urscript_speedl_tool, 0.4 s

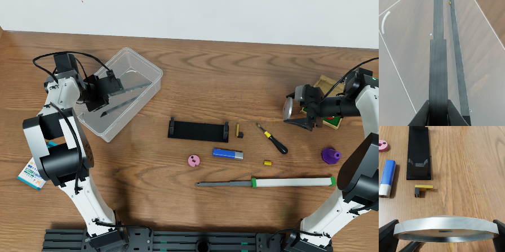R 309 755 392, -77 60 24, 18 -17 97, 76. L -264 849 487, 31 86 40, 40 27 -88, 14. Camera 933, 1 91 41, 100 -2 0

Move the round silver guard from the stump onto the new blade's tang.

speedl(in_tool([0.000, 0.000, 0.000, 0.00, 0.00, 0.00]), a=5) # right
rq_move(84) # right
speedl(in_tool([-0.001, 0.002, 0.002, 0.00, 0.00, 0.00]), a=5) # left
rq_move(255) # left
